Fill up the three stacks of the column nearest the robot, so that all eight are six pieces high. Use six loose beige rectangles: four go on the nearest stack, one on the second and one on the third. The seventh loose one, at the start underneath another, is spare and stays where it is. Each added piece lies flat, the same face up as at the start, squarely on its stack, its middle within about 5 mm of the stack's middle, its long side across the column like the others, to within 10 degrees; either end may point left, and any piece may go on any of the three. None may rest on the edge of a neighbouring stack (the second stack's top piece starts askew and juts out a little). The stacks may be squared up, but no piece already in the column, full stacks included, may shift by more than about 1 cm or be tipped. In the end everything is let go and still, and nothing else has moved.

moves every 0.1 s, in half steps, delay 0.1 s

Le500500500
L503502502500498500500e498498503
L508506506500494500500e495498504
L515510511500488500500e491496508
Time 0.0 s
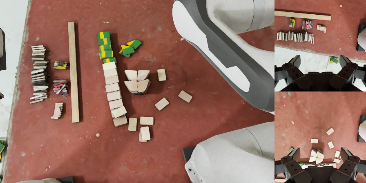C572 R541664341501600497525497403085e572578228 L409666308499600497522498402085e436579195

L524516515500482500500e486492512
L530524520500478500500e481490519
L536532522499474502500e477486525
L541540525497472500500e475484534
L545546526497468500500e473480540
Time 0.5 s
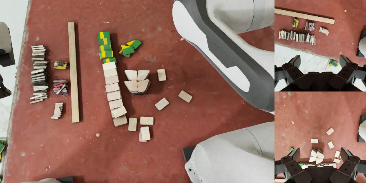C572 R541664341501600497525497403085e572578228 L413667311499600499532500405085e434578195

L549550528497466500500e472480544
L554552527497462500500e472478549
L558554525497460500500e472478551
L563556526497456500500e475480554
L567558524497454500500e476480557
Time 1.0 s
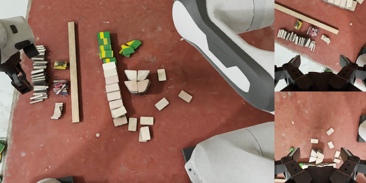C572 R541664341501600497525497403085e572578228 L424674316499600500554500416085e429576201

L569560521497452500500e478480561
L573562519497452500500e481482563
L577564514497450500500e483482564
L577564510497450500500e487484565
L580566506497450500500e490484567
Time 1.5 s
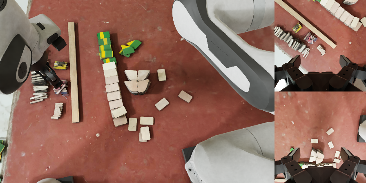C572 R541664341501600497525497403085e572578228 L438682319499600500577501436085e426573209

L579566501497448500500e493486567
L578566498497448500500e497488568
L579566494497448500500e502488568
L577566490497448500500e506490566
L577566487497448500500e509492566
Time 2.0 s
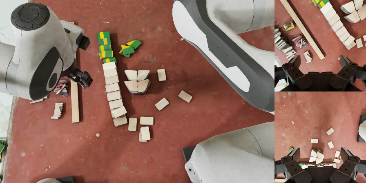C572 R541664341501600497525497403085e572578228 L453692318499600500593501464085e425571218

L575566483497450500500e513494564
L573564479497450500500e515494563
L569564477497452500500e518496560
L565562473497454500500e520498557
L560560472497456500500e521500553
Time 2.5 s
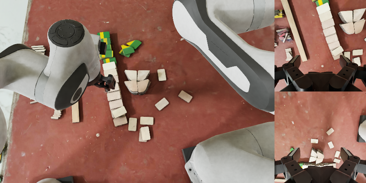C572 R541664341501600497525497403085e572578228 L467701314500600500600500494085e426570227

L556556471499456502500e523500549
L551554471499458502500e524500545
L547550470499462502500e524502542
L540548470499466502500e524502538
L535544473499468502500e524502535
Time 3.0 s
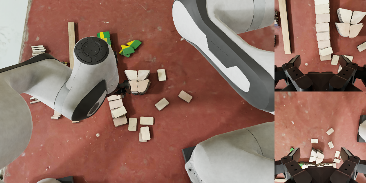C572 R541664341501600497525497403085e572578228 L478708309500600500598500518085e429570233

L528540476499472502500e522502531
L523536479499476502500e521502528
L519532481500480500500e518502526
L513528485500484500500e516502522
L508524489499488502500e514502518
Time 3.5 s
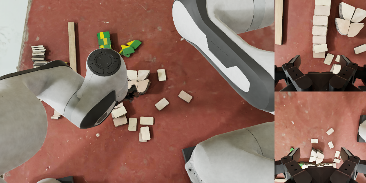C572 R541664341501600497525497403085e572578228 L483712306500600500595500531085e432571236

L503520492499492502500e511502515
L499516494
L500516497
L500514497
L498514496
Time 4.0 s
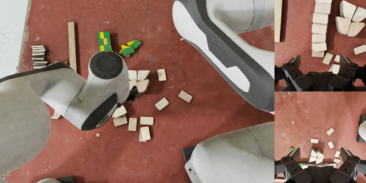C572 R541664341501600497525497403085e572578228 L484713305500600500594500534085e433571237

L498514496
L498512499
L498506499
hold
hold
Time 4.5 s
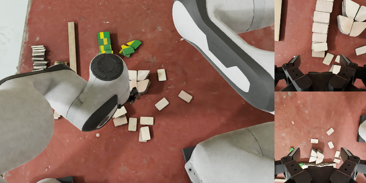C572 R541664341501600497525497403085e572578228 L484715304500600499594501535085e433571238

L500496503
L500496503
L500496503
L500496503
L500496503
L500496503
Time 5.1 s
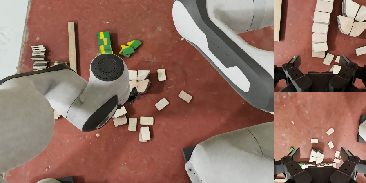C572 R541664341501600497525497403085e572578228 L484715305500600500594500535085e434571239

L502496501
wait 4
L498512499500496500500
L498526499500490500500
L497550500500488500500
L497572500500486500500
L496570499497490500500
L496572499496490502500
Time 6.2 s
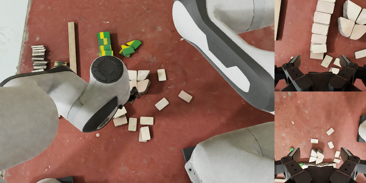C572 R541664341501600497525497403085e572578228 L484720305500600500591499541085e436572242

L497566500497492500500
L501558506499492502500
L502550507500492500500
L501544508
L501538508
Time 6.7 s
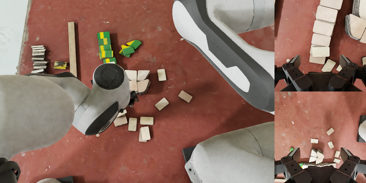C572 R541664341501600497525497403085e572578228 L484728304500600500589500545085e442574250

L501534506
L501534506
L501532506
L500530507
L500528507
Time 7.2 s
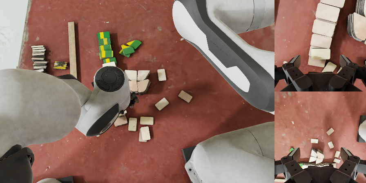C572 R541664341501600497525497403085e572578228 L484732304500600500589500545085e445576253

L500522507
L500518507
L501514506
L501514506
L501514506
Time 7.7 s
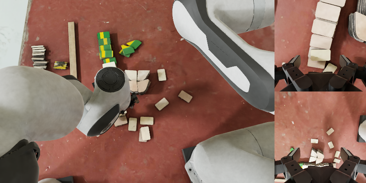C572 R541664341501600497525497403085e572578228 L484733304500600500589500545085e446577255

L499512504
L499510504
L499506504
hold
hold
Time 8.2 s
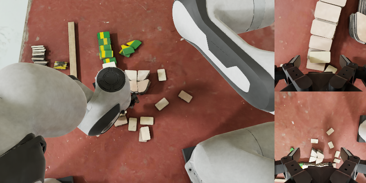C572 R541664341501600497525497403085e572578228 L484735305500600499589500546085e447577256

hold
L498496499
L498496499
L498496499
L498496499
L500496497
L500496497
L500496497
L500498497500500500460
L500500497500500500460
L500500497500500500460
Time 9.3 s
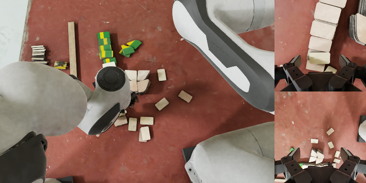C572 R541664341501600497525497403085e572578228 L484735305500600500589500546068e447578257

L500500497500500500460
L500500497500500500460
L500500497500500500460
L500500497500500500460
L500500497500500500460
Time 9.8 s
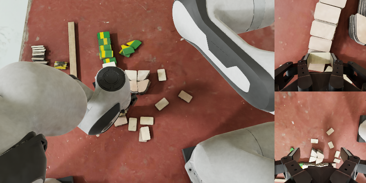C572 R541664341501600497525497403085e572578228 L484735305500600500589500546044e447578257

L499498494
L498494489
L497494490500512500490
L496494492500526500490
L492494494500538500490
L490494497498544499490
L488494499498534499490
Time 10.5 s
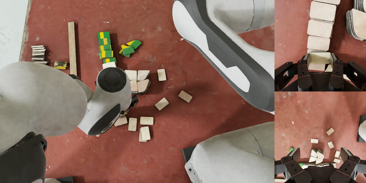C572 R541664341501600497525497403085e572578228 L484735305500600500594500534044e447578257

L488494499500522500490
L490494500500512500490
L491496498500508500490
L493496500
L493496500
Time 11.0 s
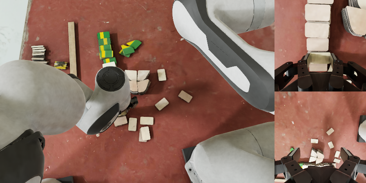C572 R541664341501600497525497403085e572578228 L483735305500600500596500527044e447578257

L493496500
L493496500
L493496500
L493496500
L494496498
L494496498
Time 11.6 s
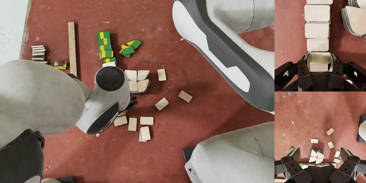C572 R541664341501600497525497403085e572578228 L483735305500600500597500525044e446578257

L497496498
L500496500
L502496501
L503496502
hold
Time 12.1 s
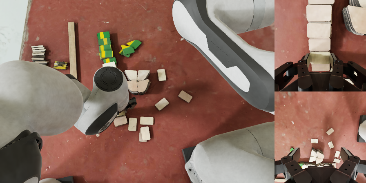C572 R541664341501600497525497403085e572578228 L482735305500600500597500524044e446577257

hold
hold
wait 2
R503500500 L501500498499498502540
R506498502 L501500498499498502540
R513496502 L501500498499498502540
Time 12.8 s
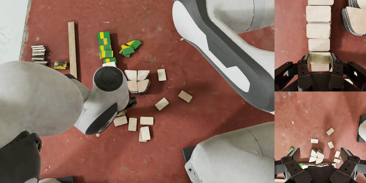C572 R541664341501600497525497403085e572578228 L482734305500600500597500524052e446577256

R521494505 L503500500500498500533
R531492508 L502486497500498500520
R543488509 L501472496500498500508
R556486511 L502458497500516500500
R563484512 L504448501500532500500
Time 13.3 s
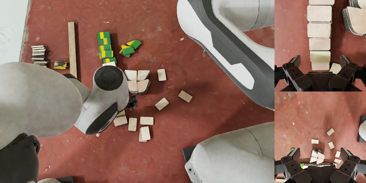C572 R545663342500600498524498403085e572578228 L482732305499600499597501524085e444576254

R569482511 L505444496500548500500
R572480510 L506444495501554498500
R575478510 L509448492501556498500
R576478511 L508450489501556498500
R578478512 L509454484500556500500
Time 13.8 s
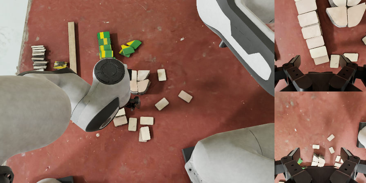C572 R556660345500600498523499403085e572579228 L484723305499600499600501492085e439573246

R578480512 L513456479500556500500
R578482512 L519460477500558500500
R575482513495496496500 L525462473501558498500
R572484513495496496500 L529474471501558498500
R569486514495496496500 L531486468501556498500
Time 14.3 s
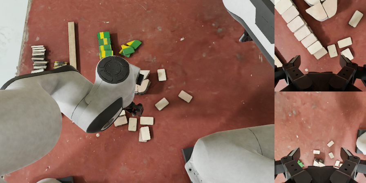C572 R568656347499600500524500403085e572579228 L487715302499600499590500457085e435571239

R564490515494498495500 L530506470500556500500
R559494514494498495500 L527522470500556500500
R552496513494496495500 L523536475500558500500
R546498512492496497500 L520546483500558500500
R537498510492496497500 L520558490500558500500
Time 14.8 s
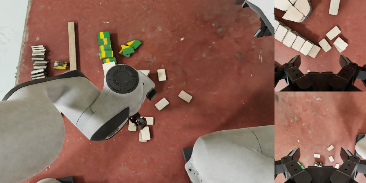C572 R576654349499600501523501403085e572578229 L492715296499600500569500428085e436571238

R531500508492496497500 L519568494500558500500
R525502506494496495500 L518574499500558500500
R522504504494496495500 L517578500500558500500
R519504501494498495500 L516578502500558500500
R519504501494498495500 L516578502502558501500
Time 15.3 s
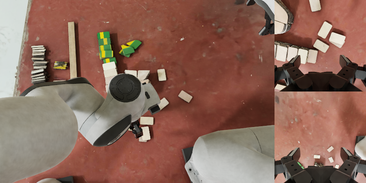C572 R577654350499600500524500403085e572578230 L493723295500600500540500408085e441573243

R519504501494498495500 L515576503502558501500
R519504501494498495500 L514572505502556501500
R515504503495498496500 L514560508502544501500
R510502503 L515554511500540500500
R505502504 L513550512500536500500
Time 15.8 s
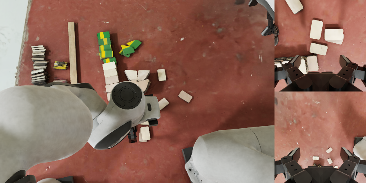C572 R579654350501600498524498403085e572577231 L494731293499600500513500401085e447575250

L512548514500534500500
L511546513500530500500
L511542513500524500500
R498498496 L512542511500518500500
R498498496 L512544511501512498500
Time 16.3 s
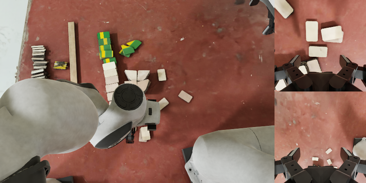C572 R580655350501600497524497403085e571576233 L494735294499600500498500400085e450577253

R498498496 L512542511501510498500
R498498496 L509538512501508498500
R498498496 L508534513500506500500
R498498496 L508528513
R497498498 L508526513
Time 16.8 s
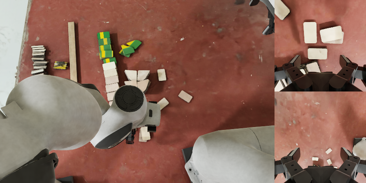C572 R580655350501600497524497403085e571576233 L494737294499600500496500400085e452579256

R497498498 L506526512
R498498496 L506526509
R498498496 L502524504
L502516501
L501508498
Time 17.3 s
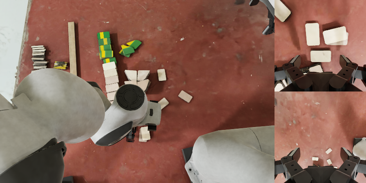C572 R580654350501600497524497403085e571576233 L495740295499600500493500400085e453580259

L502498497
L502492497
L501490496
R498504499 L501490496
L501490496
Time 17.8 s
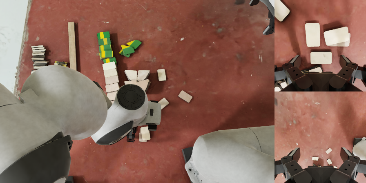C572 R580654350501600498525497403085e571577232 L495741296499600500494500400085e454581260

L500490497
L500490497
L498490499
L497492498
L497492498
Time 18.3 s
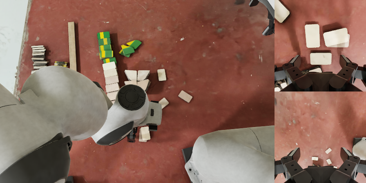C572 R579654350501600497525497403085e571577232 L496741296499600500494500400085e454581260

L494496495
L494498495
L494500495
L495500496
hold
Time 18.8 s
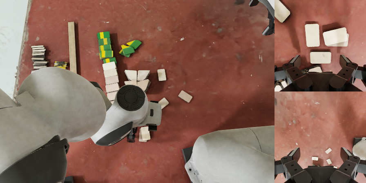C572 R579654350501600497525497403085e571577232 L495740295499600500494500400085e454580259

hold
hold
hold
L502502501500500500460
L502502501500500500460
L502502501500500500460
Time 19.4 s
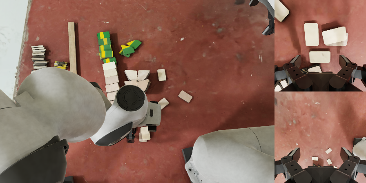C572 R579654350501600498525498403085e571577232 L495740295499600500494500400067e453580259

L502502501500500500460
L502502501500500500460
L500504500500500500460
L500504500500500500460
L500504500500500500460
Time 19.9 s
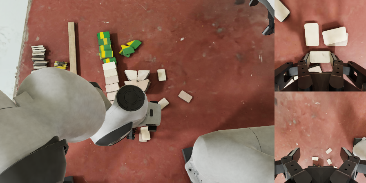C572 R579654350501600498525498403085e571577232 L495740295499600500494500400044e453580258

L500482497
L498460496
L498450499500484500490
L500444503501466498490
L498446503501452498490
L496452499500446497490
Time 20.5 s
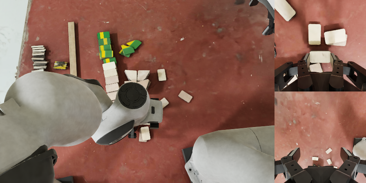C572 R579654350501600498525498403085e571577232 L495734296498600501506501400044e450578255

L492458497500444497490
L491462496500444497490
L490464497500442497490
L489464502500442497490
L485468507500442497490
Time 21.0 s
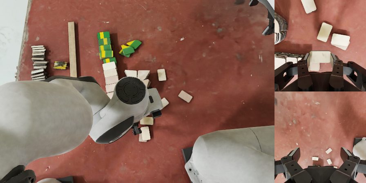C572 R579654350501600498524498403085e571577232 L494728297498600501540502408044e445575249

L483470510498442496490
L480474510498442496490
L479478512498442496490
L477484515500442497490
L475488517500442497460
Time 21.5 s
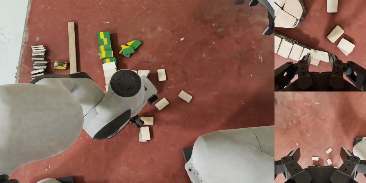C572 R579654350501600498524498403085e571577232 L491724300498600501570502428034e442573246

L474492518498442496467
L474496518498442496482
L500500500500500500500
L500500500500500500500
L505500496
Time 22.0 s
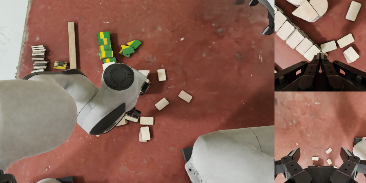C572 R579654350501600498524498403085e571577232 L488724303498600500584502446002e441573247

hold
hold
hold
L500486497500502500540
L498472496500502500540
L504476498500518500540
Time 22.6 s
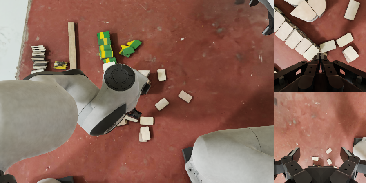C572 R579654350501600498524498403085e571577232 L488724302498600500584502446016e441573246

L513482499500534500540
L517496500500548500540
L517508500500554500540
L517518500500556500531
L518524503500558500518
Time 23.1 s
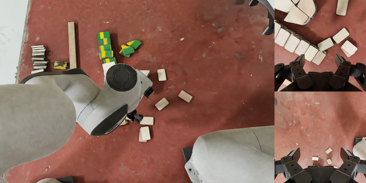C572 R579654350501600498524498403085e571577232 L490722302498600501569502427080e440573245

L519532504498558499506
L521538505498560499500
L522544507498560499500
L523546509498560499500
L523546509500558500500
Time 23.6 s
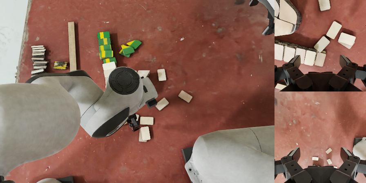C572 R579654350501600498524498403085e571577232 L491724301498600501543502410085e442573246

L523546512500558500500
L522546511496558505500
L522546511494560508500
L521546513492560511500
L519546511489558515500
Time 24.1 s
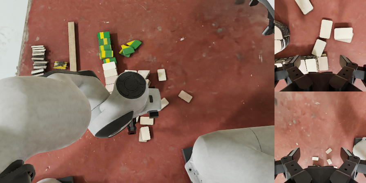C572 R579654350501600498524498403085e571577232 L493729300494600501506501400085e446576251

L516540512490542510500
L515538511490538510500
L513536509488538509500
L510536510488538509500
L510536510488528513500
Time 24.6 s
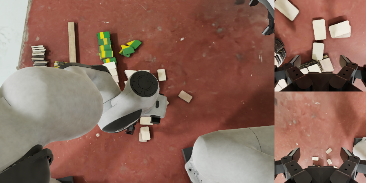C572 R579654350501600498524498403085e571577232 L494733300487599498482496402085e450578256

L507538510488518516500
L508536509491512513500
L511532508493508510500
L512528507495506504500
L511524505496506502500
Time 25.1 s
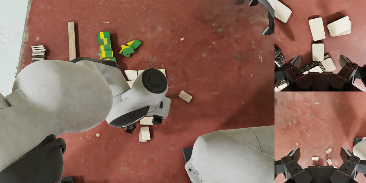C572 R579654350501600498524498403085e571577232 L494735301480598495477491403085e453580259

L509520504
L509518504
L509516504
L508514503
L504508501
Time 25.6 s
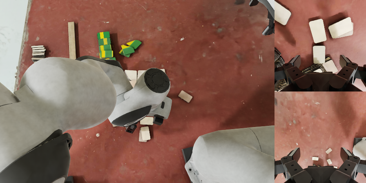C572 R579654350501600498524498403085e571577232 L495737302479598495475490404085e455582261

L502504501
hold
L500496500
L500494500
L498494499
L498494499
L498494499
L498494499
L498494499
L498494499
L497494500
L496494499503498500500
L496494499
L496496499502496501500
